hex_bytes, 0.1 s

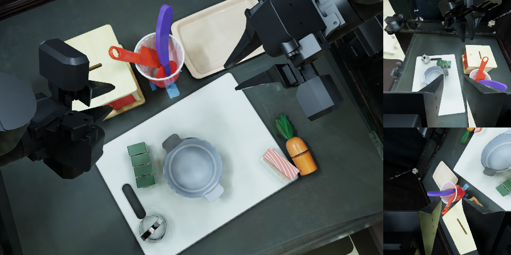R -124 455 117, 57 67 47, -23 68 -70, 33. L 61 388 133, -68 67 -31, -43 -1 90, 28. Camera 704, 0 99 16, 100 0 0

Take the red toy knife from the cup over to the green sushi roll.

78881689A7F67859D599C800800800800800800AB5
